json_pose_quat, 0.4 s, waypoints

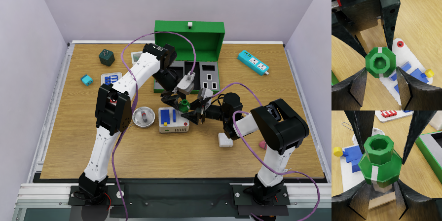R 317 -29 83, 28 96 -10, 96 -28 0, 36. L 326 -13 128, -43 -66 -62, -83 56 -2, 47. Camera -172 50 947, 49 0 -87, 0 -100 0
{"right": {"position": [0.317, -0.029, 0.083], "rotation": [0.402, -0.592, -0.445, -0.538], "gripper": 0.036}, "left": {"position": [0.326, -0.013, 0.128], "rotation": [0.379, 0.420, -0.797, 0.212], "gripper": 0.047}}

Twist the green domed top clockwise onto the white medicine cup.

{"right": {"position": [0.316, -0.029, 0.082], "gripper": 0.060}, "left": {"position": [0.327, -0.011, 0.126], "rotation": [0.375, 0.421, -0.800, 0.206], "gripper": 0.070}}
